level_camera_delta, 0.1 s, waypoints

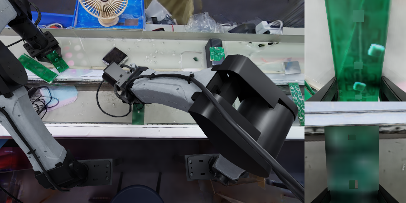R -36 573 215, 0 95 31, 100 0 -2, 45. L -389 554 369, 0 100 1, 75 0 66, 44. Camera 682, 3 95 31, 100 -3 0

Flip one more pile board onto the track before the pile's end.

R495498503501499501517 L500502499501499500495
